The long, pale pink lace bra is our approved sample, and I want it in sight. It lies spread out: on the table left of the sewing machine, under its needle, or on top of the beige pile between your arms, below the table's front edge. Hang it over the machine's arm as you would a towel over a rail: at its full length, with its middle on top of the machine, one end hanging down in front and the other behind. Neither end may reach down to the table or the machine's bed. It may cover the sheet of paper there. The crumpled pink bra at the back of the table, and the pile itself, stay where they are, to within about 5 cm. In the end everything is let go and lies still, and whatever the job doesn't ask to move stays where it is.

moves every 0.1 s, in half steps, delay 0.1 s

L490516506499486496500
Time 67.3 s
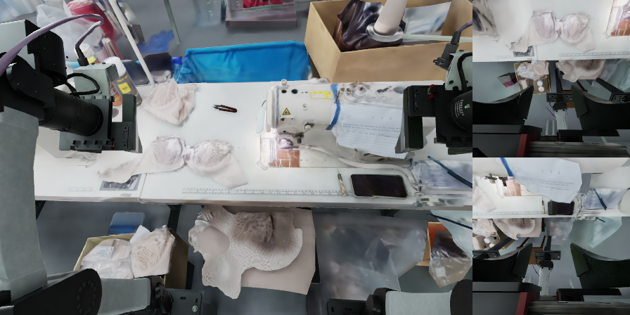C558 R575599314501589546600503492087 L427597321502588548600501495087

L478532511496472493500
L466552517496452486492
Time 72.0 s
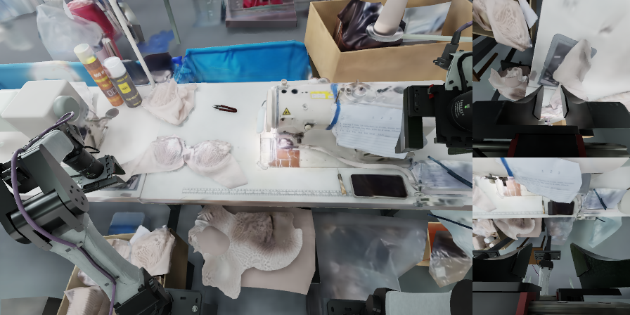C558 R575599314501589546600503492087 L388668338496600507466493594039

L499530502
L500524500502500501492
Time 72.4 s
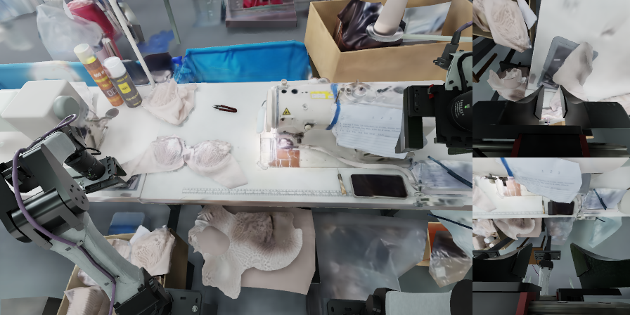C558 R575599314501589546600503492087 L388670339496600507466492594033

L501518496
L501518496
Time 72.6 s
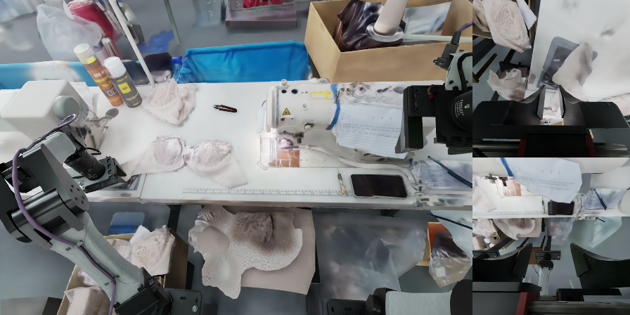C558 R575599314501589546600503492087 L388670338496600507466492594031

L501512498
L502508501501502502492
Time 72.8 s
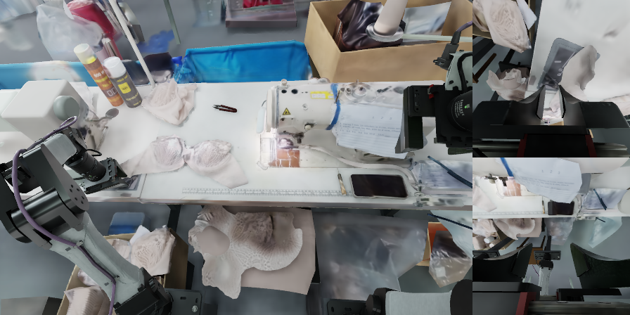C558 R575599314501589546600503492087 L388671338496600508466492594031

L502506501499502502492
L503504497498502501495
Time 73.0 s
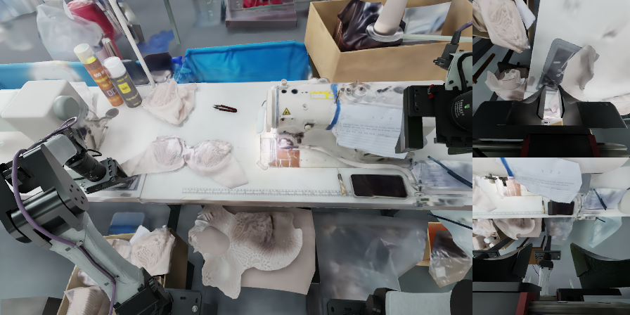C558 R575599314501589546600503492087 L388672339496600509466490593026

L504504493
L504504493
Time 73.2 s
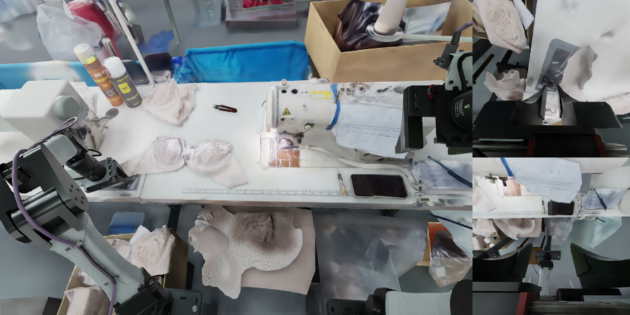C558 R575599314501589546600503492087 L388672339496599510466490593023

L504504493
L502504492496500499492
L502504492496500499492
L502504492496500499494
